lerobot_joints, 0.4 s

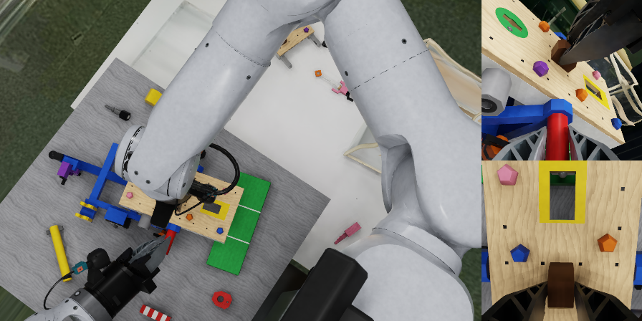R joints 12 -63 -38 -111 -15 -20 53, 309 -61 257, -1 1 -100, -25 97 1, 16. L joints 38 -37 8 -89 -81 13 -46, 282 20 237, -13 -93 -36, -68 -18 72, 15. Camera 124 22 1240, 13 -19 -97, -83 -56 0
{"right_j1.pos": 12.2, "right_j2.pos": -62.8, "right_j3.pos": -38.0, "right_j4.pos": -111.4, "right_j5.pos": -14.7, "right_j6.pos": -19.9, "right_j7.pos": 53.0, "right_grip.pos": 20, "left_j1.pos": 37.9, "left_j2.pos": -36.6, "left_j3.pos": 8.1, "left_j4.pos": -89.0, "left_j5.pos": -80.8, "left_j6.pos": 12.7, "left_j7.pos": -46.5, "left_grip.pos": 19}

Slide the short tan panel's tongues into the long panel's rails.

{"right_j1.pos": 12.2, "right_j2.pos": -63.0, "right_j3.pos": -38.1, "right_j4.pos": -111.9, "right_j5.pos": -14.9, "right_j6.pos": -19.2, "right_j7.pos": 53.1, "right_grip.pos": 34, "left_j1.pos": 38.1, "left_j2.pos": -36.5, "left_j3.pos": 8.0, "left_j4.pos": -89.1, "left_j5.pos": -81.0, "left_j6.pos": 12.2, "left_j7.pos": -46.1, "left_grip.pos": 33}
